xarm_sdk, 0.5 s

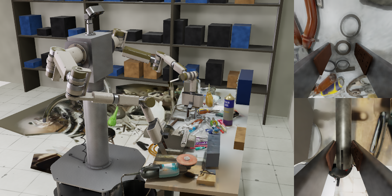R 584 -300 44, 39 6 -92, 16 -99 0, 30. L 614 263 20, 0 1 -100, -99 15 0, 47. Camera 984 -1678 867, -32 88 -34, 94 34 0
right.set_servo_cartesian([584.2, -300.4, 43.6, 179.8, -23.2, 9.5])
right.set_gripper_position(307)
left.set_servo_cartesian([613.7, 262.9, 20.3, 180.0, 0.4, -98.5])
left.set_gripper_position(477)

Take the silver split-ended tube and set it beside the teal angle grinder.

right.set_servo_cartesian([592.1, -299.5, 21.5, 179.8, -23.0, 9.7])
right.set_gripper_position(0)
left.set_servo_cartesian([613.7, 263.1, 14.3, 179.9, 0.4, -98.6])
left.set_gripper_position(466)
